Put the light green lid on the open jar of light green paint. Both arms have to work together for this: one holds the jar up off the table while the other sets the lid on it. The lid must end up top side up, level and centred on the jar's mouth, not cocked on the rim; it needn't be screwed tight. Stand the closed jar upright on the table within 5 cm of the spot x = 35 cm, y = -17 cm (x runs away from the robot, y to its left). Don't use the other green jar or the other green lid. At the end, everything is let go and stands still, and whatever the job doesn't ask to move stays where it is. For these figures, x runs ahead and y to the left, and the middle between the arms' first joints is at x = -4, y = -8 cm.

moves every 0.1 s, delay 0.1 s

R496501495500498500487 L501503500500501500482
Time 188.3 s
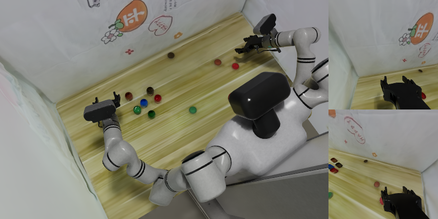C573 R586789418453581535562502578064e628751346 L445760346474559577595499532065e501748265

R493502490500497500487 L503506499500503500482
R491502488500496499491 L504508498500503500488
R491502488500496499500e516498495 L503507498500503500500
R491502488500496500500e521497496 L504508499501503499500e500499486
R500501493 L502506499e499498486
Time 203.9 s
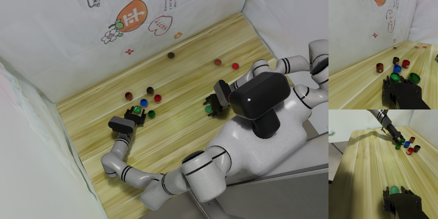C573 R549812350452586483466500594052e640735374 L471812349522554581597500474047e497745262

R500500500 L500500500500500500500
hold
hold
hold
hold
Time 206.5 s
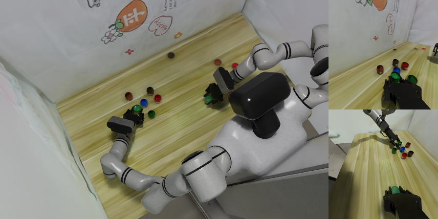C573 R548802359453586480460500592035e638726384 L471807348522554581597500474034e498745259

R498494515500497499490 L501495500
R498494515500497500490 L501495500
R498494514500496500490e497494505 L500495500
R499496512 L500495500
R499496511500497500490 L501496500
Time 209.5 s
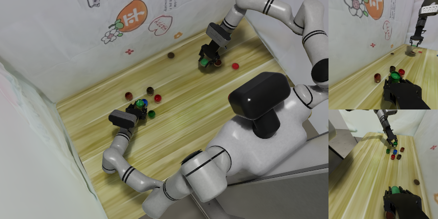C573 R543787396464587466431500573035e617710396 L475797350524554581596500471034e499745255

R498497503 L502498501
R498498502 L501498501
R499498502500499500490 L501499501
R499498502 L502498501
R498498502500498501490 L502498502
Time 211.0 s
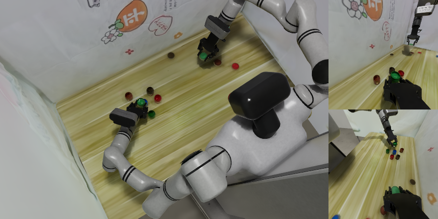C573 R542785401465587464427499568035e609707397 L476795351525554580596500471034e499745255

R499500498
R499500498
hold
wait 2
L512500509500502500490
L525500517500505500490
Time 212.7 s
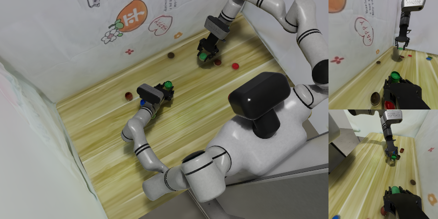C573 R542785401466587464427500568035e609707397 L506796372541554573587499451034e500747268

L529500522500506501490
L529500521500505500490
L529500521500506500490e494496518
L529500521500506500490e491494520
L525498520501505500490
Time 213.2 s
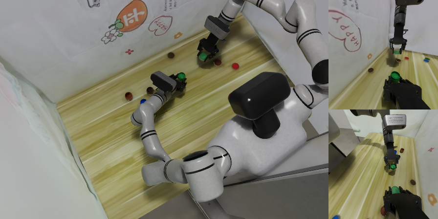C573 R542785401466587464427500568035e609707397 L521796383549555568582499442034e499747277

L515499513
L515500510500503500490
L514501510e493494511
L515499511500502500490e492494510
L508499509
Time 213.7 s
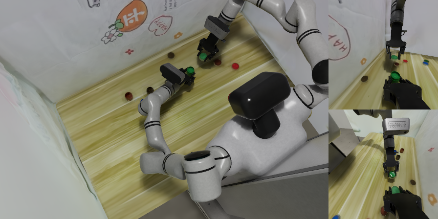C573 R542785401466587464427500568035e609707397 L530796389552555565578499438034e498745284

L506500507501501500490
L507501505
L506500505500501500490e494495506
L506499505e491494506
L503500505
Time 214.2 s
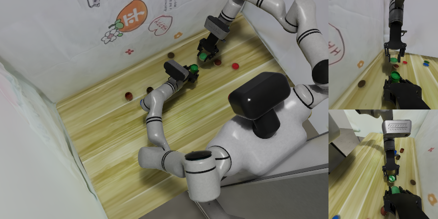C573 R542785401466587464427500568035e609707397 L534796392554554564577499436034e496743287

L503500505500501500490
L503500503
L502499502
Le496498501
hold
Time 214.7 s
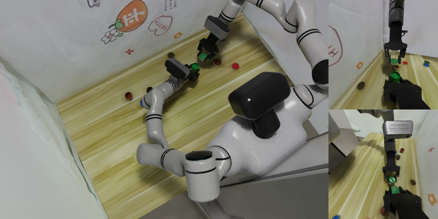C573 R542785401466587464427500568035e609707397 L535796393555554564576499435034e495742289

hold
hold
hold
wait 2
R496500496
R493500493
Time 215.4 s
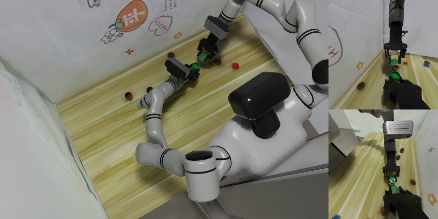C573 R541785400465586463427500568035e609707397 L535796393554554564576499436034e494742289

R492501492
R494501494
R494501494
R494501495
R495502495
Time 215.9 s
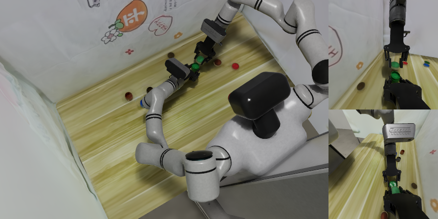C573 R538785397465586463427500568035e608708396 L535796393554554564576499436034e494742289

R496502496
R496501496
R496501497
R496501497
R497501497
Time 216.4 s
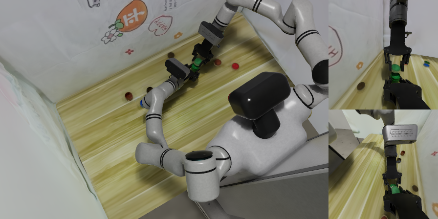C573 R536785394465586463427500568035e608708396 L535796393554554564576499436034e494742289

R498501497
R498501498
R498501498
R498501499
R498502499
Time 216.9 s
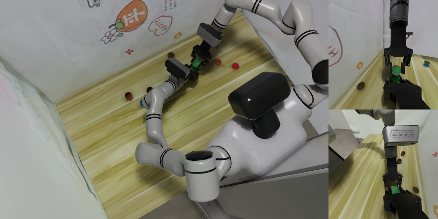C573 R534785393465586463427500568035e607708396 L535796393554554564576499436034e494742289

R499504499
R499504500
R499504500
R499504500
R499504499
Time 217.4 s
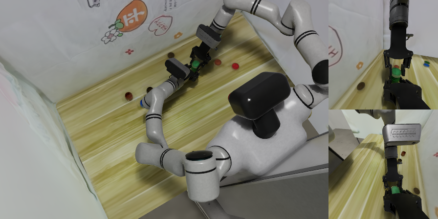C573 R533787392465586463427500568035e606709395 L535796393554554564576499436034e494742289

R500504500
R500502500
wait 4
R501501501
R501501501
R501503501
R501504501
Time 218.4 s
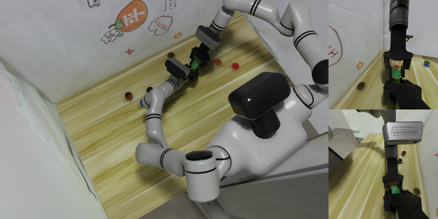C573 R533788392465586463427499568035e606710395 L535796393554554564576499436034e494742289

R501503500
R500503500
R500504500
R500504500
R500503501
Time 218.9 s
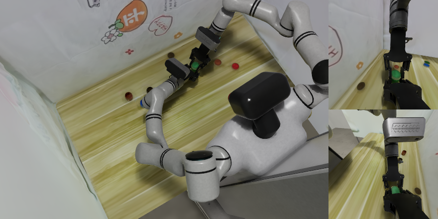C573 R533789392465586464427499568035e606710395 L535796393554554564576499436034e494742289

R500504501
R500503500
R500503500
R500503500
R500503500
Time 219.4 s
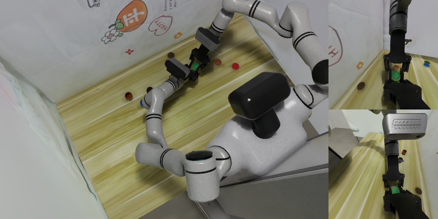C573 R533791392465586463427499568035e606711394 L535797393554554564576499436034e494742289

R500503500
R501502501
L501498501
L501498501
L501499501
L501499501
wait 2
R501501501500500500518
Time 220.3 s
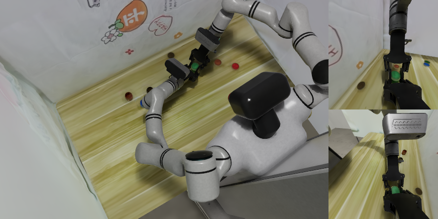C573 R533791392465586463427499568035e605711394 L534797393554555564576500435034e494742289

R501501501500500500518
R501501500500500499514
hold
hold
hold
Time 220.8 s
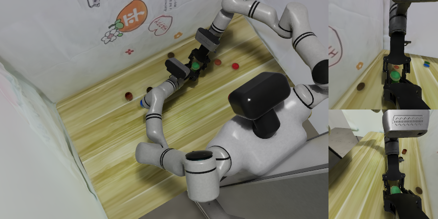C573 R534792392466587463427500568051e605711394 L535796394555554564576499436034e494742289

hold
R502493503
R504487506
R510472513
R515461517
R514463519
R512470516
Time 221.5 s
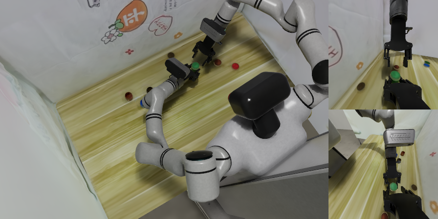C573 R538780396466586463427501568051e608706397 L535796394554554564576499436034e494742289

R507483509
R502494505
hold
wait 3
L500511499
L500521499
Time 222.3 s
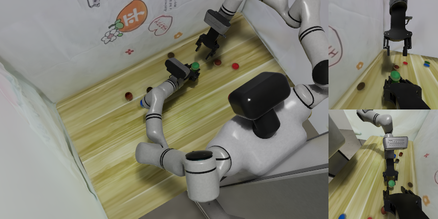C573 R540774399466587463427500568051e610702398 L535797393554554564576500435034e495742289

L502514500
L503509502
L502511503
L502513501e500498506
L502509502e499497506
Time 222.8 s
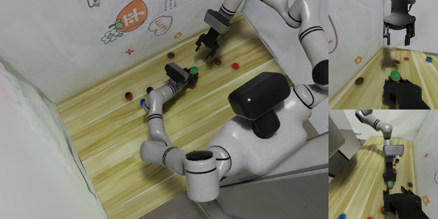C573 R540774400466587463427500568051e610702398 L535806393554555564576500435034e498743291

L499508502
L499504502
L503502502
L502504501
L502505501
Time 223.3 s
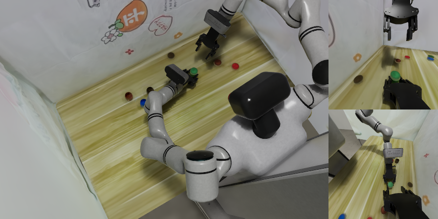C573 R540774400466587463427500568051e610702398 L534810393554555564576500436034e498742293

L502504501
L502503501e497497504
L502501501e496497502
L498499502
L498500501
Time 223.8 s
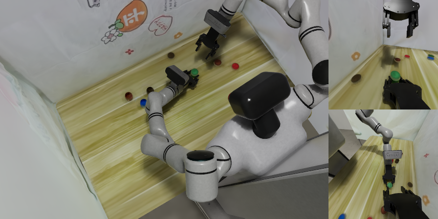C573 R540774400466587463427500568051e610702398 L535812393555554564576499435034e498741295

hold
hold
L500500501500500501518
L500500501500500500518
L500500500500500500514
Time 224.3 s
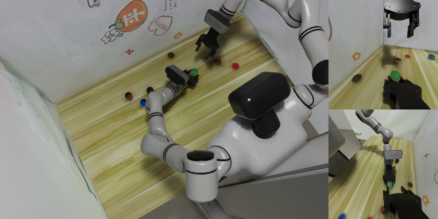C573 R540774400466587463427500568051e610702398 L535812393554554564576500435042e498741295

hold
hold
hold
hold
L497494496
L494487493
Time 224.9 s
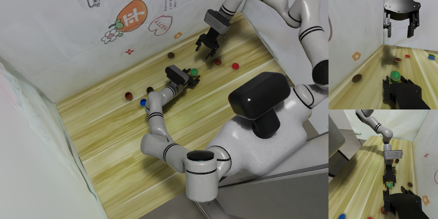C573 R540774400466587463427500568051e610702398 L535811393554554564576499436050e497741294

L485478487
L480470481
L478471480
L480476482
L489487489
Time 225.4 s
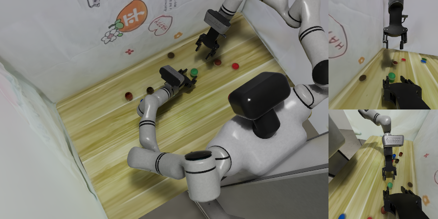C573 R540774400466587463427500568051e610702398 L529798386555554564577499436050e488739283

L495497496
hold
hold
hold
hold
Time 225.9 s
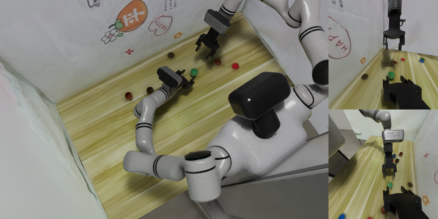C573 R540774400466587463427500568051e610702398 L527796384554554564577499436050e485738280

hold
hold
hold
hold
hold
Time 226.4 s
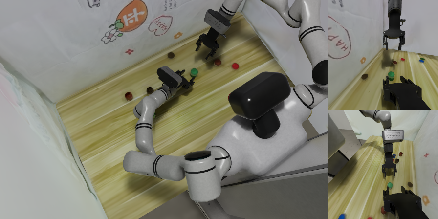C573 R540774400466587463427500568051e610702398 L527796384554555564577499436050e485738280

hold
hold
hold
hold
hold
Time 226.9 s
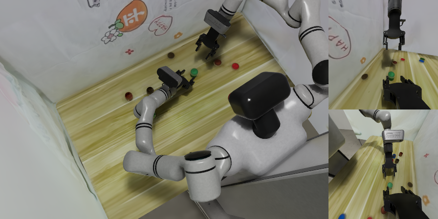C573 R540774400466587463427500568051e610702398 L527796384554554564577499436050e485738280

done
